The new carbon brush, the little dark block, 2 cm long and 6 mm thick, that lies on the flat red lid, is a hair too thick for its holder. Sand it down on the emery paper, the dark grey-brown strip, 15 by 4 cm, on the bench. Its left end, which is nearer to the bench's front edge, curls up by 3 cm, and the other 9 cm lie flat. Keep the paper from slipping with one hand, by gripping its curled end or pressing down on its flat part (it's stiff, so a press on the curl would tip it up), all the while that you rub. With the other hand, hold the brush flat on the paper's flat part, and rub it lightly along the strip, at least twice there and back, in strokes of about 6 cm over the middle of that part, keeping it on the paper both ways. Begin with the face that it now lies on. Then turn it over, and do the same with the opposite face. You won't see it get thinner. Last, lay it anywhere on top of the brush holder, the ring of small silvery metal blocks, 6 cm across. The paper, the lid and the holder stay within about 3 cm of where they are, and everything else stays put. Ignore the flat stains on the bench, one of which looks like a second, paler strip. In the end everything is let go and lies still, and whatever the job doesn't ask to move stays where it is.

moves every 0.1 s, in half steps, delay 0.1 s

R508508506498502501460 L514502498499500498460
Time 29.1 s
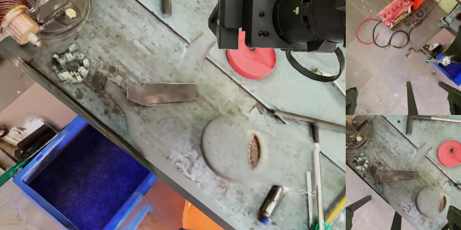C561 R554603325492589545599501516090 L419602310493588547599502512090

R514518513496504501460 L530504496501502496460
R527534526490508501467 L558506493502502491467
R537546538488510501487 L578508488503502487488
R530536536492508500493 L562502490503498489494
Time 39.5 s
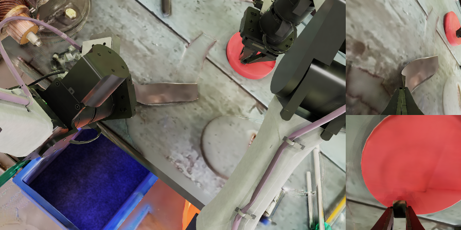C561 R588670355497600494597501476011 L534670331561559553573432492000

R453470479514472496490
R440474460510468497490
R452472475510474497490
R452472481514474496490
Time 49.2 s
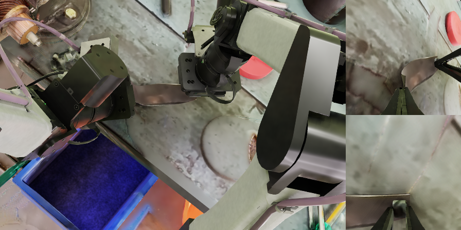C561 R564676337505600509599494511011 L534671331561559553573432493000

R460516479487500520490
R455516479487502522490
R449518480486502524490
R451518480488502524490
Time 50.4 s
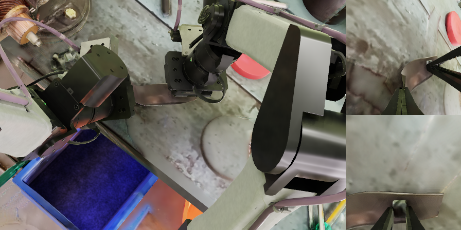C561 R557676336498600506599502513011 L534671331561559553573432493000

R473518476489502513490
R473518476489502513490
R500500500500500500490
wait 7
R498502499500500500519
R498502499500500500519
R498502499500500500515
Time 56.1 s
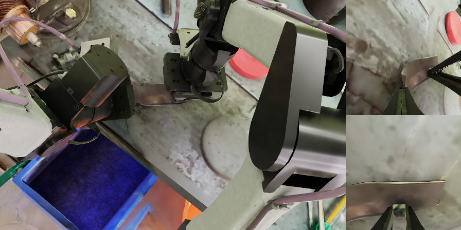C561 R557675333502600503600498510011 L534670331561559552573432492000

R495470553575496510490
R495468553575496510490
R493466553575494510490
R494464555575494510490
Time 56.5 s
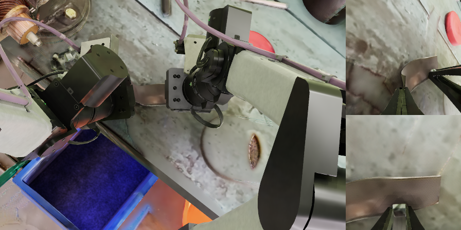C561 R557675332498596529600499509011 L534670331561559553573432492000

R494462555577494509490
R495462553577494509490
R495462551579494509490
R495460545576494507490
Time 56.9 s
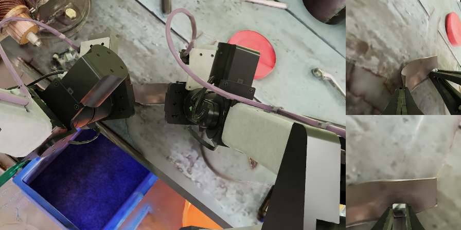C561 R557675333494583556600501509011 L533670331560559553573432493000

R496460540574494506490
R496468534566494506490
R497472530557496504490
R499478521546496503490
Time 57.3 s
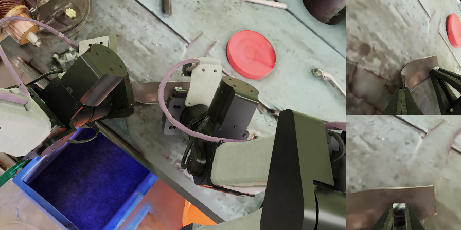C561 R557674335490563577599502511011 L533670332560559554573432493000

R500482515540498502490 L503502497
R501486510532500502490 L505502497
R500488508521500503490 L505500497
R500492508513500501490 L505500497
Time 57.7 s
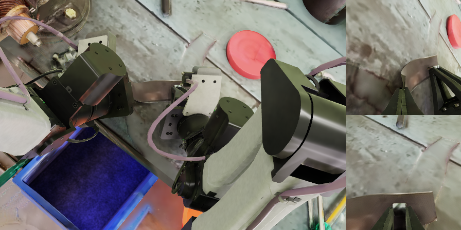C561 R556674336489548587599501512011 L533670332560559554573432493000

R502498506507500502490 L503500497
R501500504 L503500497
L503502497
L503500497
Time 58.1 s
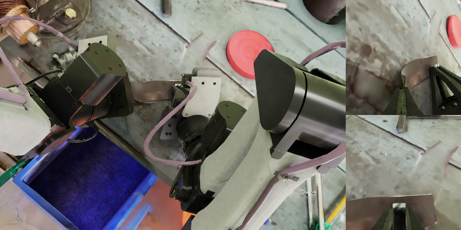C561 R556674337489545588599500513011 L533670332560559554573432493000

L503500497
L503500497
L503500497
hold
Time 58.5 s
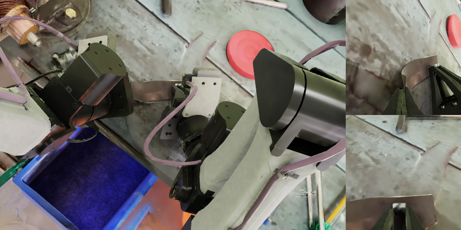C561 R557674337489545589599500512011 L533670332560559554573432493000

hold
hold
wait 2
R500500500500500500519
R500502500500500500519
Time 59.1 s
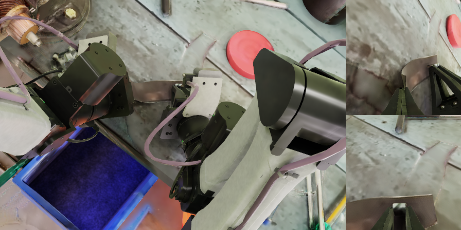C561 R557674337489545589599501512012 L533670332560559554573432493000

R501500502500500500515
R499494504 L495504503
R499494504 L495502505
R499494504 L495502503
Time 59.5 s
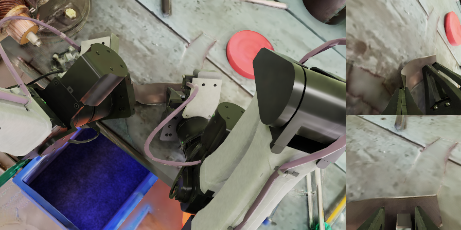C561 R557675336489546588599502511028 L534670331561559552572431492000

R495492503487500497500 L495502503
R490492503470500495500 L495502503
R490496501455500493500 L495502503
R494514491442500492500 L493504506
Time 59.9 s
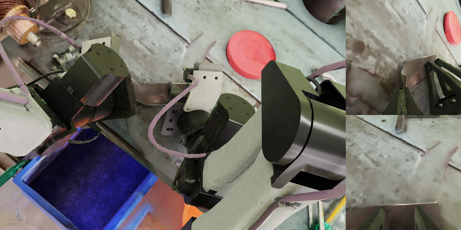C561 R556671339489549587599501512028 L534670331562559552572431492000

R499548473426502492500 L491504506
R500560461421502491500 L493504506
R505542462425500490500 L493504506
R508516469431498489500 L493504504
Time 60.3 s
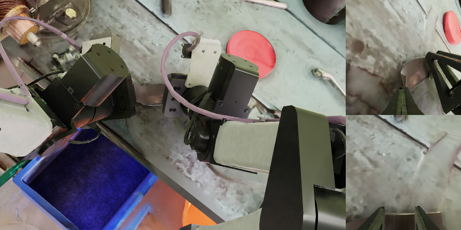C561 R556673340491571570599503511028 L534670331562559552572431492000

R508502475452498490500 L493504504
R504502476471496493500 L495504503
R498514469482496494500 L497504503
R499508480490496494500 L496504501
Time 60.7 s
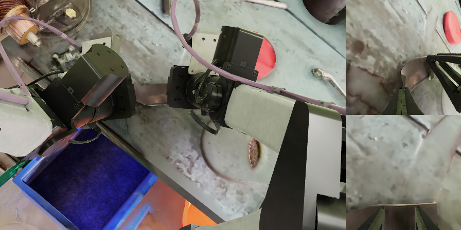C561 R557673339493585552600503509028 L534670331562559552572431492000

R500500494497496495500 L496504501
R500496500501496496500 L498504501
R499494504503496497500 L498504501
R500492506 L498504499
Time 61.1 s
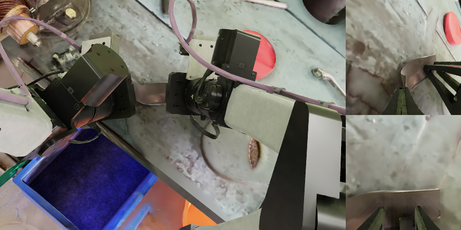C561 R557675336493587548599502510028 L534670331561559553572431492000

R500492506
R500492506 L499504498
R500492506
R502492506
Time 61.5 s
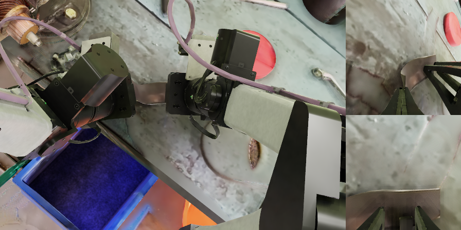C561 R557675336493587548599501511028 L534670331561559553572431492000

R502494506
R501496504
hold
hold
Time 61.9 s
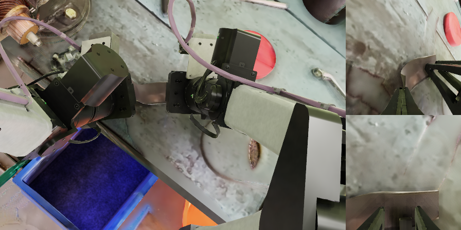C561 R557674337494587549599501511028 L534670331561559553572431492000

hold
hold
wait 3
R497500495485500498516
R495500489472500495516
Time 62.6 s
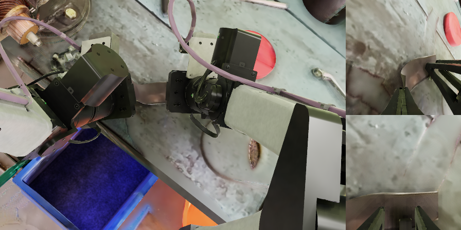C561 R557674337494587550599501511032 L534670331561559553572431492000

R498500486461500494508
R501506479453502494500
R505524462442504492500
R506530451438504491500
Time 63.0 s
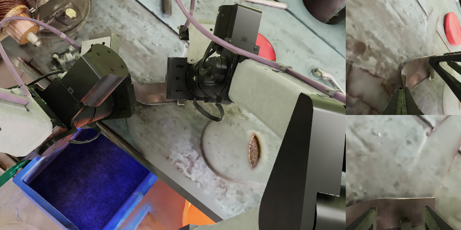C561 R556670339495592540599500512044 L534670331561559553572432492000

R505530449438504491500
R507526449438504491500
R511524454451504494495
R512522458466504496495
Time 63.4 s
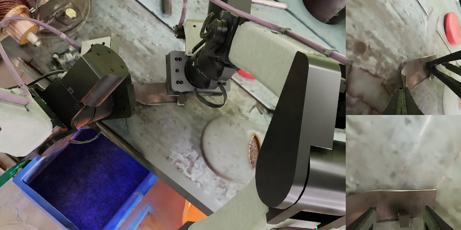C561 R557673337499598518599499512043 L534670331561559553572432492000

R509518463477502498500
R507514471481502499500
R504514476483502498500
R505514480485502498500
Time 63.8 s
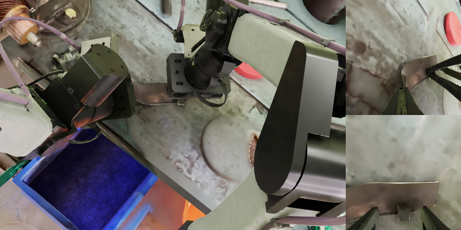C561 R557673335499599511599499512040 L534670331561559553572432492000

R506512482487502497500
R506512484487502499500
R505510486489502499500
R502504491494502500500
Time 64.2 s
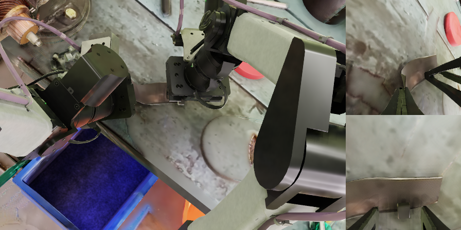C561 R558675333500600507599499512040 L534670331561559553572432492000

R503500495
R502500499
hold
hold
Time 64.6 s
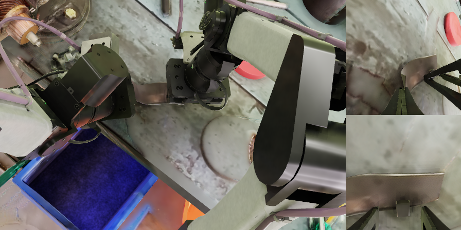C561 R558675332500600505599499512040 L534670331561559553572432492000

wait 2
R500500500500500500460
R500500500500500500460
R500500500500500500484
hold
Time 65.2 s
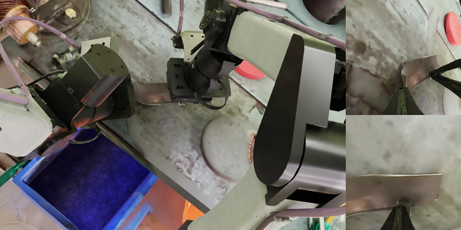C561 R558675332500600505599499512000 L534670331561559553573432492000

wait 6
R500498500
hold
R500496500500500500530
R500496500500500500530
R500498500500500500520
hold
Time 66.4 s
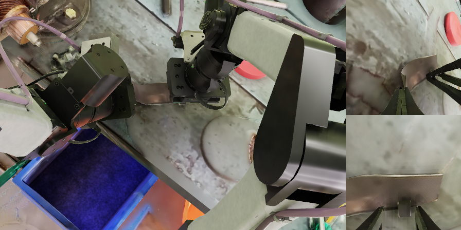C561 R558675332500600505599499512029 L534670331561559553573432492000

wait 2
R504500501
R509504502
R506506500
R502508501
R500508500
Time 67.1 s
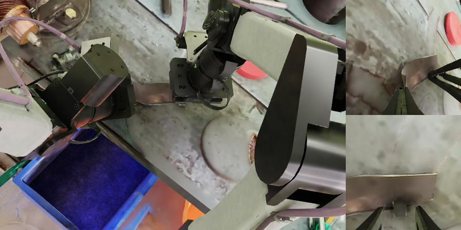C561 R559675332500600505599499510029 L534670331561559553573432492000

R498508501
R498506501
R498504501
R498504501
R498504501
R500504500
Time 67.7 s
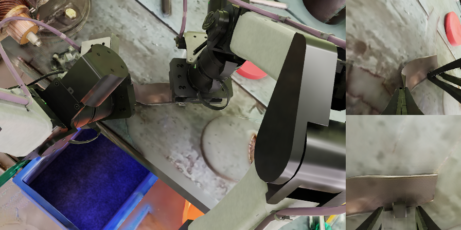C561 R559675332500600505599499510029 L534670331561559553573432492000

R499504498
R499504498
R499502496
R499502496
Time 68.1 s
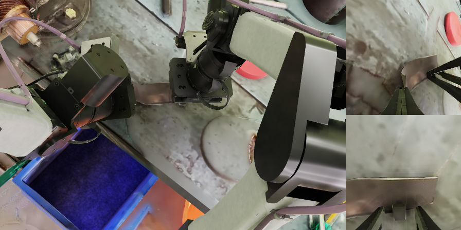C561 R559675333500600506599499511029 L534670331561559553573432492000

R499502496
R499502496
R499502496
R499502496
R499502496
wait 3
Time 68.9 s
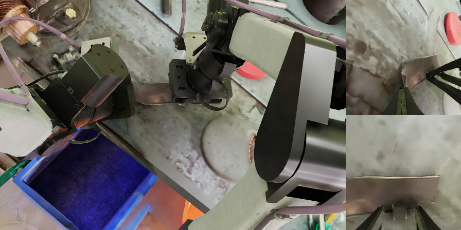C561 R559676332500600505599499511029 L534670331561559553573432492000

hold
R500500500500500500470
R500500500500500500470
R500500500500500500489
R500500500500500500489
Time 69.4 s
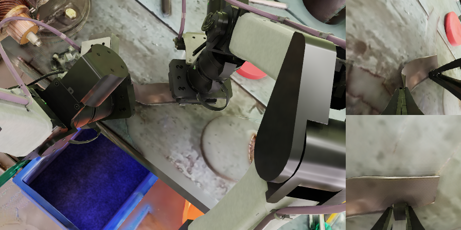C561 R559676332500600505599499511011 L534670331561559553573432492000

R500500500500500500489
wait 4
R500500500500500500514
R500500500500500500506
hold
hold
hold
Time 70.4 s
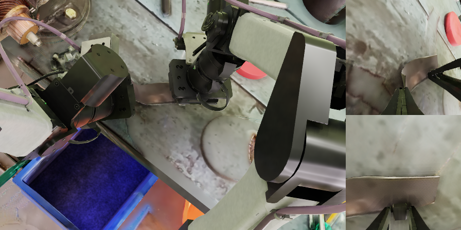C561 R559676332500600505599499512017 L534670331561559553573432492000

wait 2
R500498500
R500496500
R500496500500500500483
R500496500500500500483
R500496500500500500489
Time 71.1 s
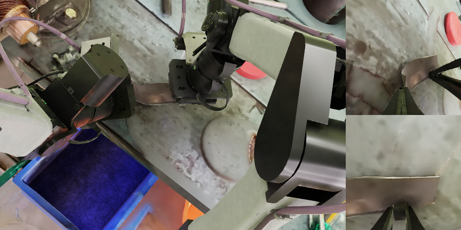C561 R559676332500600505599499512011 L534670331561559553573432492000

R500496500500500500489
R500496500500500500489
hold
hold
hold
R501496502
R501496504
R501498504
R501498504
R499496504
R501498504
R501498504
R501498504
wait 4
R515502511501500498490
R532510521500500494490
R546516527499500490490
R555524527497500488490
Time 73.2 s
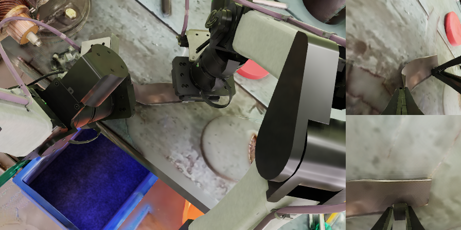C561 R561675334501600506599498511011 L534670331561559553573432492000

R524522512497500495490
R496510499497498503490
R457512486494498516490
R430516479489500528490
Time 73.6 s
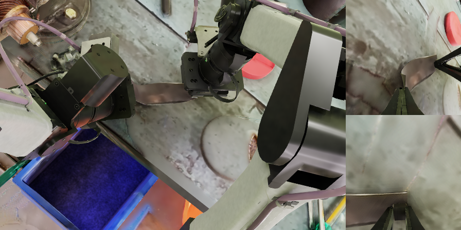C561 R565676337503600506599496511011 L534670331561559553573432492000

R430520477489500528490
R411520474490500523490
R397522469490502519490
R405522467492502517490
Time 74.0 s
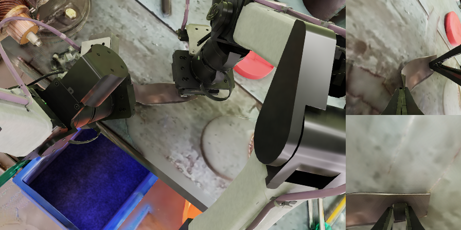C561 R559676337498600505599501512011 L534670331561559553573432492000

R414524462489504515490
R428524463489506515490
R461526469493506506490
R485528475497506497490
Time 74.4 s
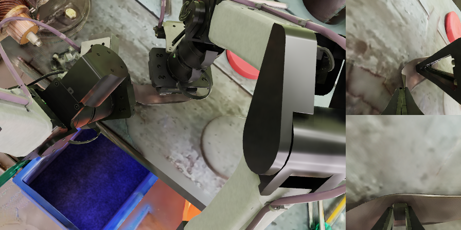C561 R549676336497600506599502513011 L534670331561559553573432492000

R525528483496506486490
R555528490494504479490
R558526491494504479490
R581526495495504481490
